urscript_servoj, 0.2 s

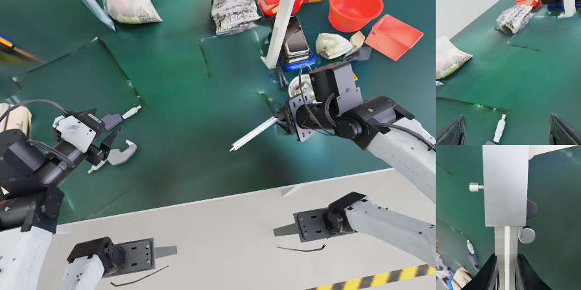R joints 17 63 50 -40 -12 90, 272 -188 163, 50 38 -78, -76 -24 -61, 16. L joints 4 47 35 -10 34 38, 294 235 237, 80 -51 -31, -60 -69 -40, 63. Camera -4 5 700, 39 -4 -92, -16 -99 -3
servoj([0.3004, 1.0934, 0.8701, -0.6933, -0.2162, 1.5658]) # right
rq_move(215) # right
servoj([0.0651, 0.8180, 0.6152, -0.1808, 0.5968, 0.6640]) # left
rq_move(92) # left

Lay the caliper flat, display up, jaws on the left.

servoj([0.4137, 1.0747, 0.8467, -0.4770, -0.4451, 1.7025]) # right
rq_move(255) # right
servoj([0.0422, 0.9268, 0.4562, 0.1910, 0.8756, 0.8387]) # left
rq_move(93) # left
